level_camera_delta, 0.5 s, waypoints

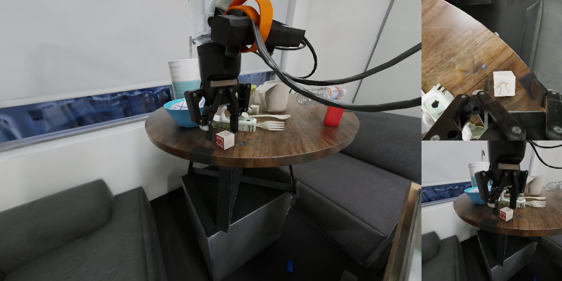R 16 132 278, 0 100 -4, -84 -2 -54, 63. Camera 168, -3 47 88, 100 7 0

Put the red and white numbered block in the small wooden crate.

R505511505505498502501
